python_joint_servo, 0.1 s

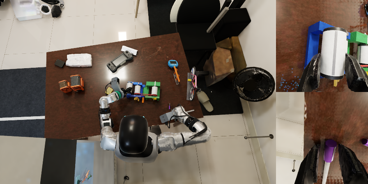R joints -34 -85 57 -26 -10 21 57, 175 -247 16, 0 -4 -100, 96 28 -1, 29. L joints -39 20 13 4 -94 74 45, 345 69 79, 56 -54 -63, -6 -78 62, 40. Camera 1 -12 1078, 31 2 -95, 1 -100 -1
right.servo_j([-0.593, -1.486, 0.997, -0.455, -0.167, 0.366, 0.992])
right.gripper.move(0.029)
left.servo_j([-0.674, 0.349, 0.223, 0.061, -1.639, 1.286, 0.783])
left.gripper.move(0.040)

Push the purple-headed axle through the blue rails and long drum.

left.servo_j([-0.674, 0.351, 0.225, 0.063, -1.649, 1.288, 0.789])
left.gripper.move(0.000)
